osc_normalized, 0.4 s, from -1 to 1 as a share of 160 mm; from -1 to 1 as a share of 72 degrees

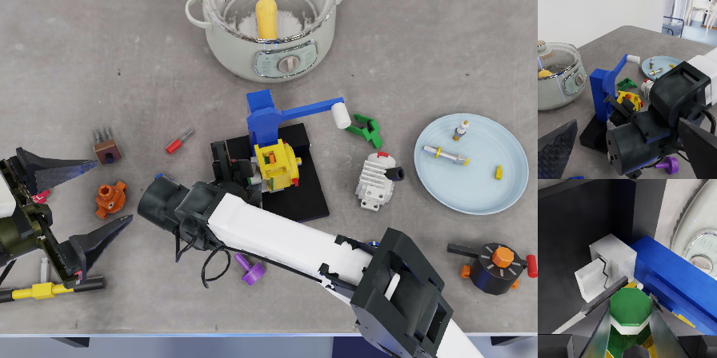R 362 22 94, 71 -36 -61, 69 18 70, 28. L 240 185 316, 53 -79 -33, -83 -56 1, 80. Camera 2 6 878, 41 -1 -91, -2 -100 0

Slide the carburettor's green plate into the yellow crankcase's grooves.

[-0.010, -0.006, 0.002, -0.003, 0.006, 0.001, 0.11, 0.000, 0.000, 0.000, 0.000, 0.000, 0.000, -0.81]
